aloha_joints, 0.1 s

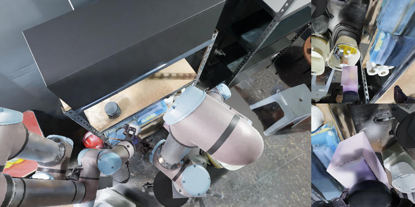R joints 49 -79 137 -114 -69 -151, 329 -287 8, -15 62 -77, -97 -23 0, 72. L joints -9 -85 153 -181 -55 -41, 227 -100 86, 52 -42 -74, 72 68 12, 88. Camera 14 -145 1057, 36 -2 -93, -5 -100 0
[-0.152, -1.484, 2.664, -3.160, -0.960, -0.723, 1.00, 0.850, -1.380, 2.388, -1.988, -1.196, -2.630, 0.82]

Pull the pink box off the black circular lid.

[-0.119, -1.350, 2.638, -3.335, -0.974, -0.675, 1.00, 0.867, -1.434, 2.403, -1.946, -1.198, -2.634, 0.36]
